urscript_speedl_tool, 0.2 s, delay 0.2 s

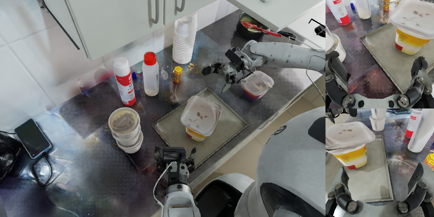R 207 706 560, -83 16 -54, -55 -1 84, 120. L 48 713 271, -3 27 96, 100 1 3, 120. Camera 820, 1 85 52, 100 -1 0

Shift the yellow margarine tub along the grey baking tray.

speedl(in_tool([-0.048, -0.044, 0.069, 0.85, -0.12, -0.17]), a=5) # right
rq_move(0) # right
speedl(in_tool([-0.043, 0.136, 0.069, -0.27, 0.01, 0.08]), a=5) # left
rq_move(0) # left
